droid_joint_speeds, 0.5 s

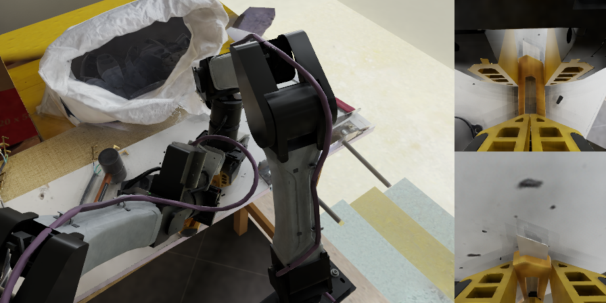R joints -14 111 71 -64 -14 44, 285 -261 13, -17 29 -94, -86 -51 0, 24. L joints -60 118 71 0 -1 0, 261 -219 27, 35 -58 -73, -86 -51 -1, 0. Camera -123 2 701, 51 -37 -78, -59 -81 0

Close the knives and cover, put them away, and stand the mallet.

[0.00, 0.00, 0.00, 0.00, 0.00, 0.00, 1.00, 0.00, 0.03, -0.04, -0.10, 0.00, -0.01, 1.00]
